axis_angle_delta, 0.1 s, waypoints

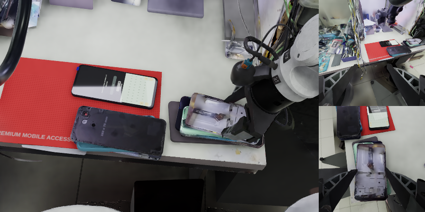R 374 -55 37, 12 36 -93, 95 -32 0, 76. L 255 407 154, 74 -31 -59, -38 -92 1, 82. Camera -6 185 711, 51 -14 -85, -9 -99 12

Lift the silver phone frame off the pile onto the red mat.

right position: 0.0 0.0 1.2; rotation: 0.35 -0.91 -0.24 0.1; gripper: 3.6
